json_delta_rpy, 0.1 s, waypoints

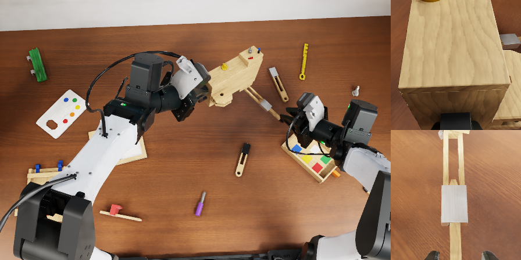R 373 -230 103, 65 63 -43, 71 -71 4, 24. L 404 0 194, 41 -74 -53, -88 -48 0, 14. Camera 27 32 896, 37 -2 -93, -5 -100 0

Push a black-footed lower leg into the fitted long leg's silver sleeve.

{"right": {"position": {"x": -4.1, "y": 1.8, "z": -1.1}, "rotation": {"roll": 0.3, "pitch": 0.1, "yaw": 0.3}, "grip": 0.26}, "left": {"position": {"x": -1.2, "y": -1.9, "z": 1.7}, "rotation": {"roll": -0.4, "pitch": 0.0, "yaw": -0.2}, "grip": 0.00}}
